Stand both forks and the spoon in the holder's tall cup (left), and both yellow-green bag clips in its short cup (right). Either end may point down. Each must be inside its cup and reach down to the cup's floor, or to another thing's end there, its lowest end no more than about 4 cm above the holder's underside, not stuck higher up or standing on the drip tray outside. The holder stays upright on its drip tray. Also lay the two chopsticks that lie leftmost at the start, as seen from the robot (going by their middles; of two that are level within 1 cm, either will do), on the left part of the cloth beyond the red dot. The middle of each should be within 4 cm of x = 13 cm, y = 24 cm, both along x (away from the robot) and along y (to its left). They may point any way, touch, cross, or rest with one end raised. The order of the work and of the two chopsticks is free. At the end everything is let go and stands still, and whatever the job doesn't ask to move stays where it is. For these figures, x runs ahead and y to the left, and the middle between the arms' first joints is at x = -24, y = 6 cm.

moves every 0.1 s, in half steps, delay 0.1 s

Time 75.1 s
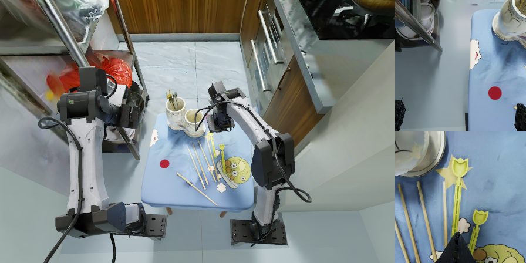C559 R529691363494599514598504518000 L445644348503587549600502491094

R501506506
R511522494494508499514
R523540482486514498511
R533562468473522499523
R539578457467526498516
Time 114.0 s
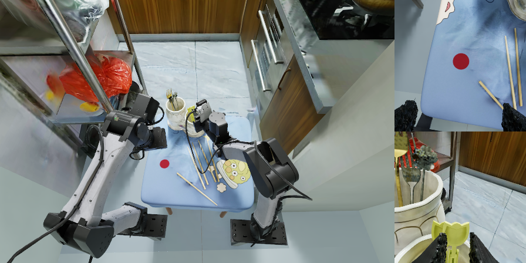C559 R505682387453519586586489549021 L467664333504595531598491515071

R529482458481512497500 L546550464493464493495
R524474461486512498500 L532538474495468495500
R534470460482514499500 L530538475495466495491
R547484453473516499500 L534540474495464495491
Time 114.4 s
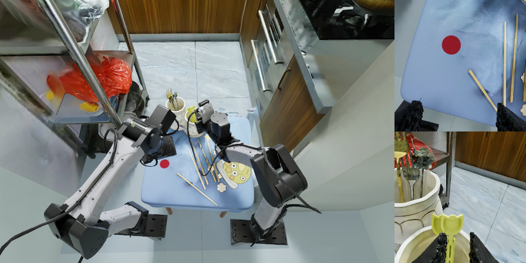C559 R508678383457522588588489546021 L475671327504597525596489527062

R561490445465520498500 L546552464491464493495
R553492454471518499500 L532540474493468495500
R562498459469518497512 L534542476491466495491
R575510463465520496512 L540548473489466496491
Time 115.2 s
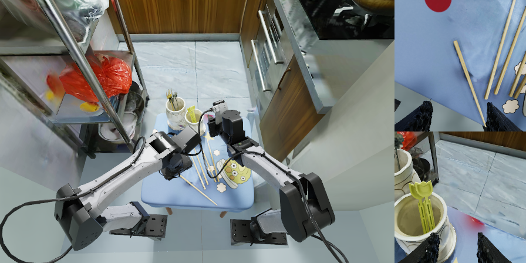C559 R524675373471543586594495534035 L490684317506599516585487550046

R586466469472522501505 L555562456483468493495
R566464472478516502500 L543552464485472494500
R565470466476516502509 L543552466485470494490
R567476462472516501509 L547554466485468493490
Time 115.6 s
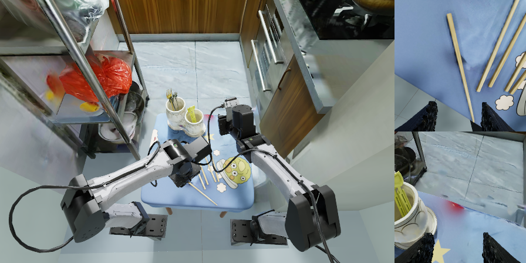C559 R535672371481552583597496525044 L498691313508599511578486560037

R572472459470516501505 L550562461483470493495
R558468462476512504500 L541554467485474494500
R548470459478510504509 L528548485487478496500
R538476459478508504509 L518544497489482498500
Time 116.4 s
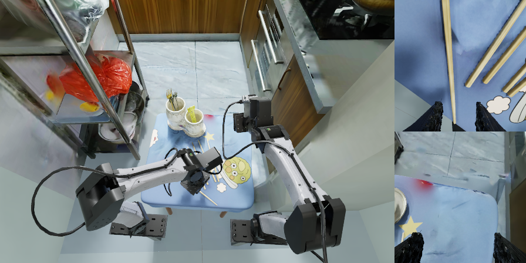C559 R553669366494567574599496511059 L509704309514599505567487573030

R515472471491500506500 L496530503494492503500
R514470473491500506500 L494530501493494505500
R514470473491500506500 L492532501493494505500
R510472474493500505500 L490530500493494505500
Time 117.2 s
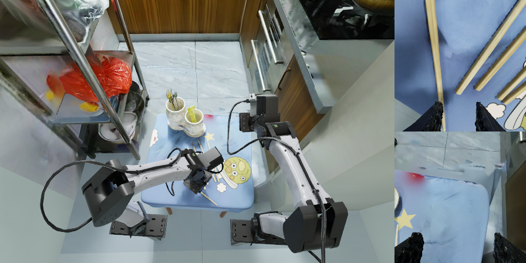C559 R557668364497571570600498507059 L511708311516599505565486575030

R497478482 L483518493493496507500
R497476482 L483516493493496507500
R495476483 L483516493493496507500
R497476484 L483516493493496509500
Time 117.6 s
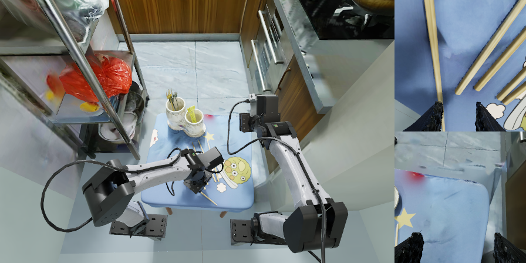C559 R557668364497571570600497507059 L511708311516599505565486575030

R497478484 L481516493493496509500
R495478485 L481516493493496509500
R495478485 L483514493493496507500
R495478485 L483514493493496507500
R495478485 L483514493493496507500
R495478485 L481514493493496507500
R497480484 L481514493495496507500
R500488486 L483514493495496509500
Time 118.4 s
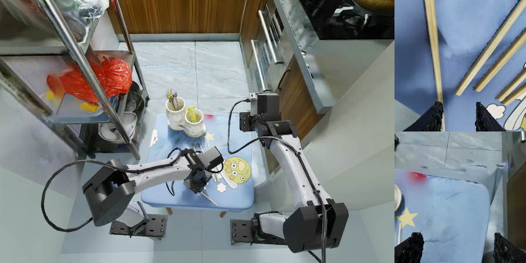C559 R557666363495571570600499508059 L511708311516599504564486575030

R500492488 L485514493495498507500
R499494492 L485512494495498507500
R499494494 L486512492495498507500
R499494496 L487512494495498507500
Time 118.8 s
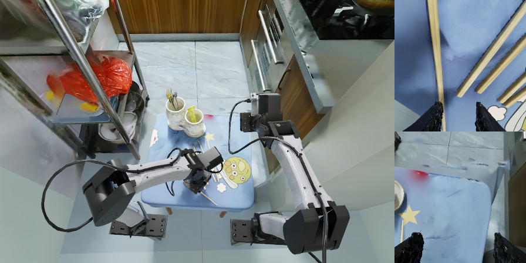C559 R557666362495572569600499508059 L511708311516599504564487576030

R499492496 L487512494495498507500
R499492496 L487510494495498507500
R499492496 L487510494495498507500
R499492496 L487510494497498507500
R499492496 L487510494497498507500
R500492498 L485514493495498507500
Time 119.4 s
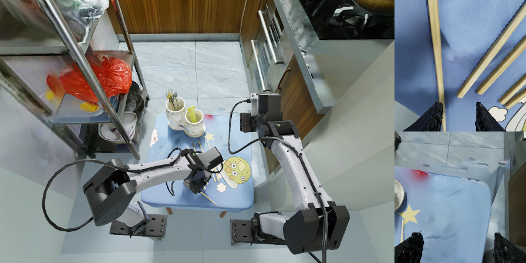C559 R557666362495572569600500508059 L511709311515599504564487576030

R500494498 L482520489495498507500
L480524487493498509500
L478526488493498509500
L480526489494498511500
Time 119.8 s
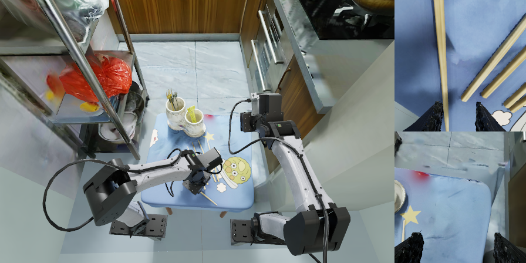C559 R557665362494572570600500509059 L510710310514599503564489576030

L480526489494498511500
L482522491493498509500
L482524491493498509500
L482524491492498512500
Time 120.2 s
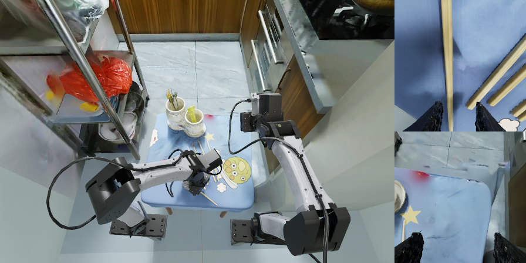C559 R557665362494572570600500509059 L509712310512599501564491576030

L482524491492498512500
L480524489492498512500
L480522489492498512500
L482522491494498511500
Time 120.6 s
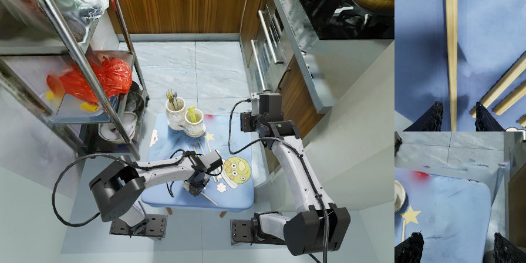C559 R557665362494572570600500509059 L508714309509600500564495576030

L480524489492498512500
L480524489492498512500
L480522489492498512500
L478524490492498512500
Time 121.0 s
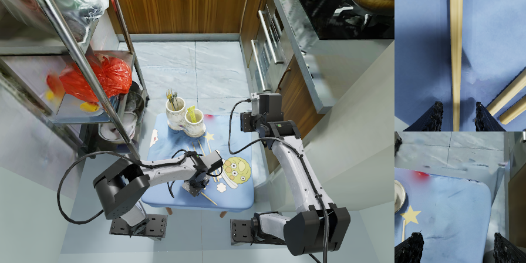C559 R557665362494572570600500509059 L507716309506600498565498576030

L478524488492498514500
L478522488492498512500
L500500500500500500500
hold
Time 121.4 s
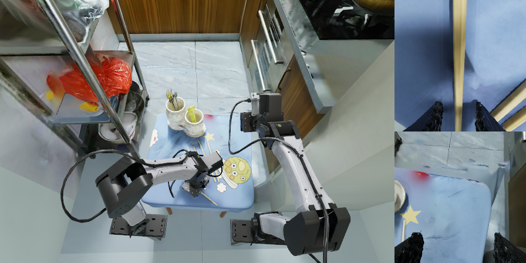C559 R557665362494572570600500509059 L507717309505600497565499576030

L498498500
hold
L498496500
L498494500
L498492498
L496490499
L496488499
L496488499
L496488499500500500494
L496488499500500500494
L496488499500500500488
L496488499500500500488
L496488499500500500489
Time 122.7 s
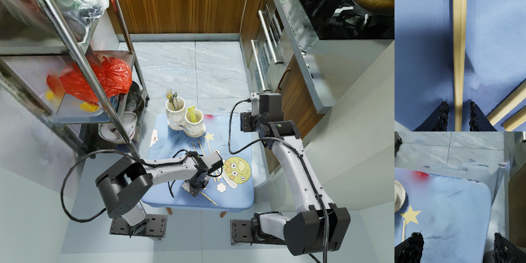C559 R557665362494572570600500509059 L507717309505600497565499576018

L496490499500500500491
L496492499498500502493
L493496497498500502495
L493496497
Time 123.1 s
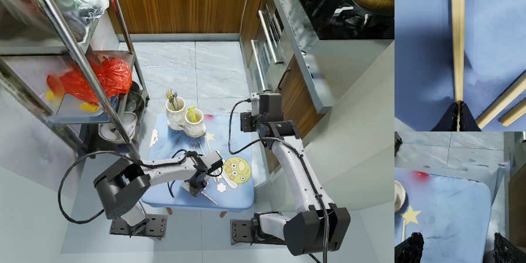C559 R557665362494572570600500509059 L507716309506600498565498576005

L496496499
L496496499
L496496499498500502504
L494468499
L494440499
L477430522498506502500
L458438540499514504500
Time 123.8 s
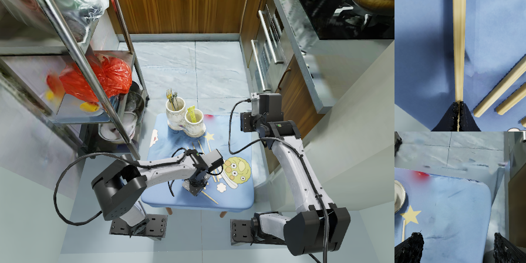C559 R557665362494572570600500509059 L508711310507600499565497576004

L442462542495518509500
L436482543493528509500
L437490547495534507500
L439496555497536505500
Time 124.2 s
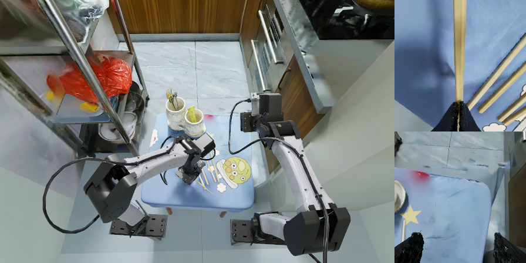C559 R557665362494572570600500509059 L501705319507600498567497574004

L441498557497538505500
L445502558495540505500
L447506558495540505500
L445510558493540505500
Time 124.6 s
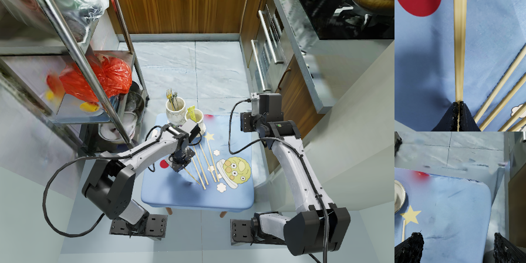C559 R557665362494572570600500509059 L491703330506600499576496565004

L445510558493540505500
L445510558492540503500
L445510558492540503500
L445510558492540503500
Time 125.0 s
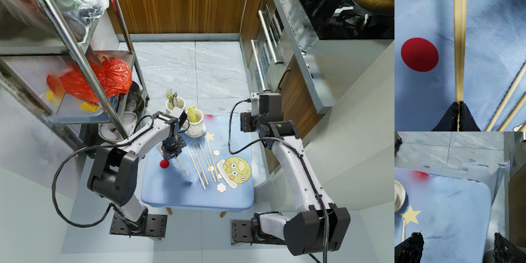C559 R557665362494572570600500509059 L482703341505600499584496554004

L447512558492538503500
L447512558492538503500
L445514558492538503500
L445514556492536503500
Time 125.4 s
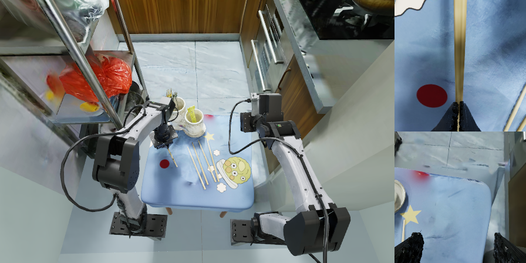C559 R557665362494572569600500509059 L474703353505600498591496542004

L451532547492534503500
L459544535490530504500
L472550523490524504500
L484550515492518503500
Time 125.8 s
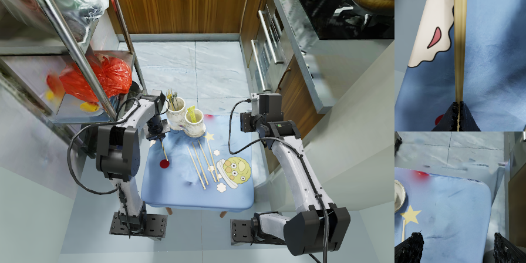C559 R557665362494572569600500509059 L466706360505600496595497531004

L492546512498512502500
L496546513500508502500
L495550509498506502500
L494550501494504503500
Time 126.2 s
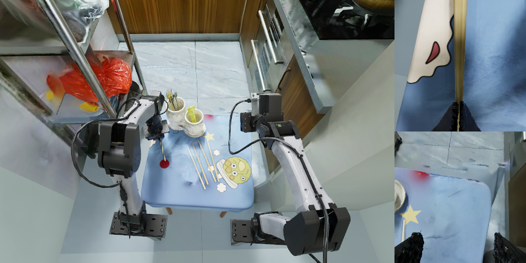C559 R557665362494572569600500509059 L466709362505600496596496526004

L493550497494504503500
L493548495494502503500
L493550495494502503500
L493550495494502503500
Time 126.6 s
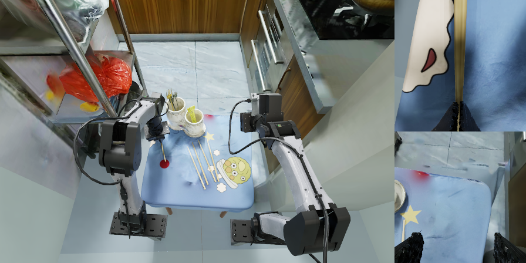C559 R557665362494572569600500509059 L466712363505600496597496525004

L493548495494502503500
L493542495494502503500
L493536497494502503500
L493532495494502503500
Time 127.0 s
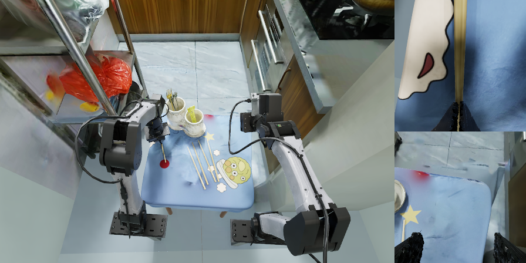C559 R557665362494572569600500509059 L466714363505600497597496525004

L493532493494502503500
L493532493494502503500
L491532493492502503500
L493532493492502503500
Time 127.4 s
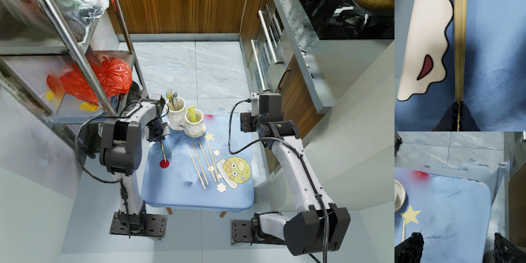C559 R557665362494572569600500509059 L466714363505600497597496525004

L493532493492502503500
L493530493492502503500
L493530493494502503500
L493530493494502503500
L493530493494502503500
L493530493492502503500
L493530493492502503500
L493526493494502503500
L495522495
L495520495
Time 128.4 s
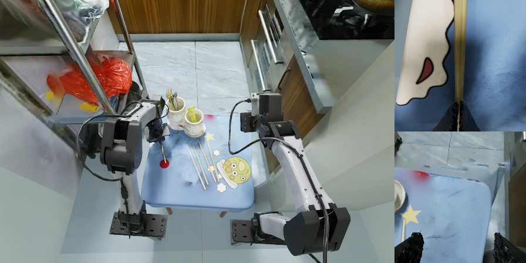C559 R557665362494572569600500509059 L466715363505600496597496525004

L493518495
L495518497
L495518497
L495518497
L495518495
L495518495
L495516495
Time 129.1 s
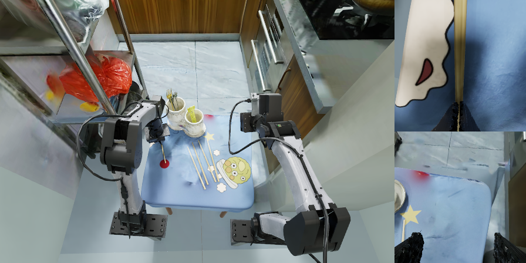C559 R557665362494572569600500509059 L465716363505600496597496525004

L495514497
L495514497
L495512497
L495512497
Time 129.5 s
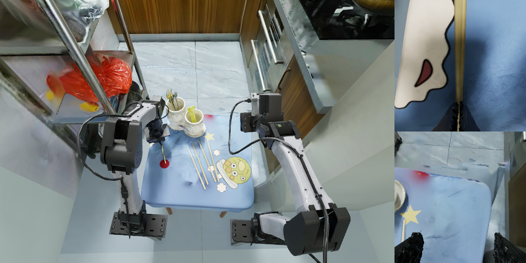C559 R557665362494572569600500509059 L465716362505600495597497525004

L495512497
L495512497496500503514
L495512497496500503512
L495510497497500505508
L496506499
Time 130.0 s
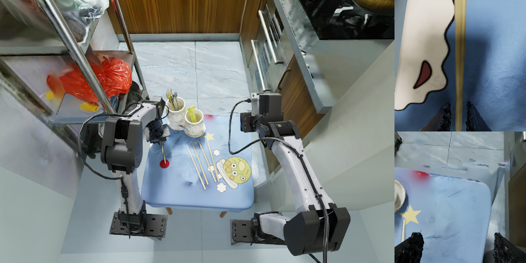C559 R557665362494572569600500509059 L465717362505600495597497525016

L494504499
L496504499
L496472499
L496440499
L515410481503498504500
L535384466509498503500
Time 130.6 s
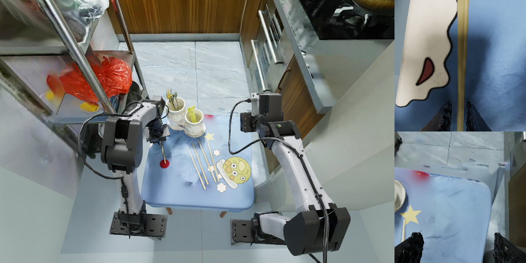C559 R557665362494572569600500509059 L465715362504600494597498525016

L553402444513496504500
L570428433517494503500
L570466423513490504500
L545486445509488503500
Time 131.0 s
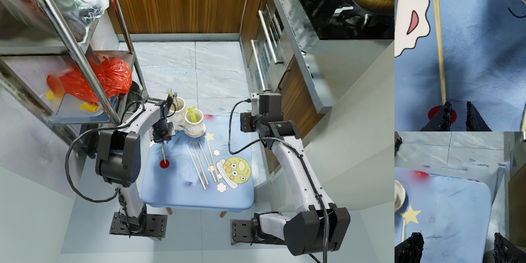C559 R557665362494572569600500509059 L473704355503600500597497523016

L546484464516486501500
L553480468522486500500
L566478456527486501500
L556476470524490498500
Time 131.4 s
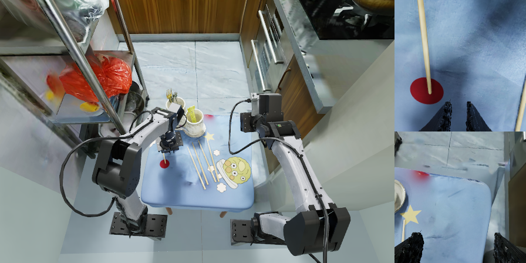C559 R557665362494572569600500509059 L481705345501600501597499526016

L552478473524486498500
L552480471524484498500
L564480457524484500500
L553478468522488498500
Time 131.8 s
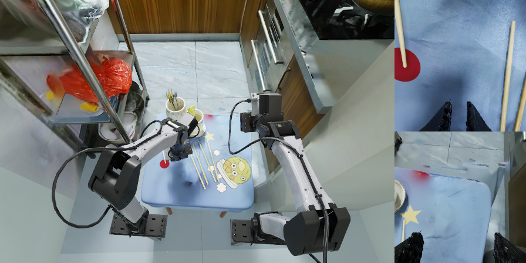C559 R557665362494572569600500509059 L490705337500600508596498527016

L550478471524484496505
L548480469524482496505
L552482463524484498500
L551480467522486496500
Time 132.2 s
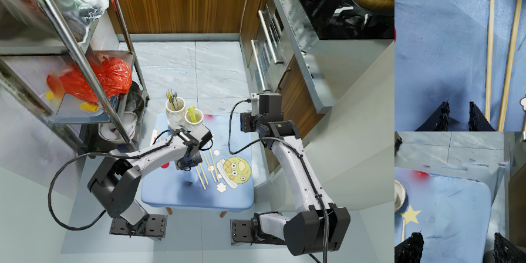C559 R557665362494572569600500509059 L499705330498599515596498529020

L538490487521484494500
L529500503519486495500
L524506510518488497500
L524508510514490498500
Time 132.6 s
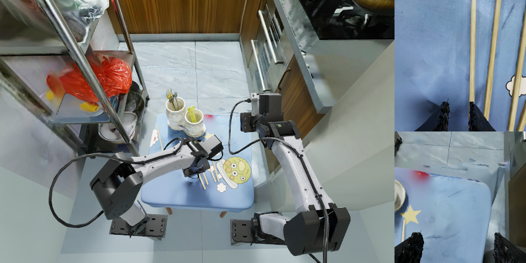C559 R557665362494572569600500509059 L504705326498598521595495532020

L522510508512492498500
L519510507510494498500
L517508505510496498500
L519510505510496500500
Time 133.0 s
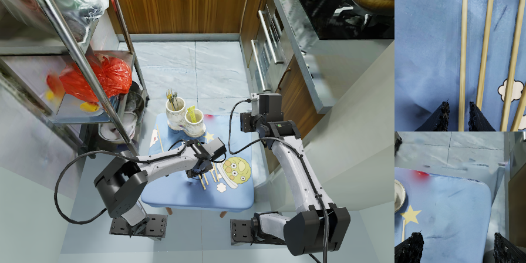C559 R557665362494572569600500509059 L507707327498597524594493534020

L517510503510496500500
L513506504508496501500
L509500505508496499500
L505498503508498499500
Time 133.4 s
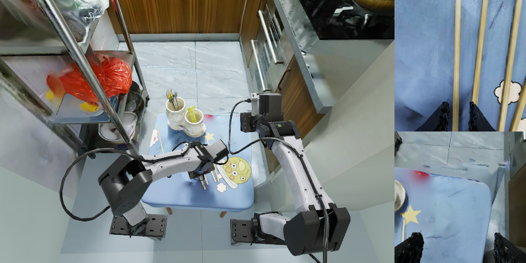C559 R557665362494572569600500509059 L509709327498597525594493535020

L504498501506498499500
L504496501506498501500
L504494501506498501500
L504494501506498499500
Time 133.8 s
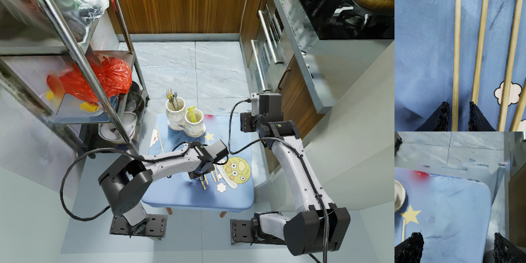C559 R557665362494572569600500509059 L509709327498597525593493535020

L506494501
L506494501
L506494501
L506494501
L506494501
L504494501
L503496504
L501496504
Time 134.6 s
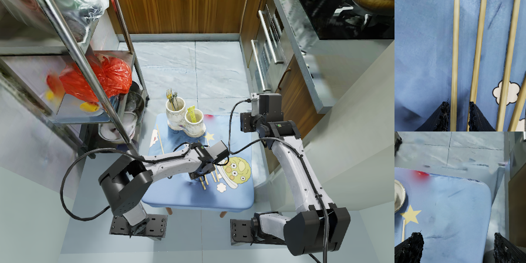C559 R557665362494572569600500509059 L509709327498596527593492535020

L500496502
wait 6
L506496501500502500500
L511494502
L508500501498504502500
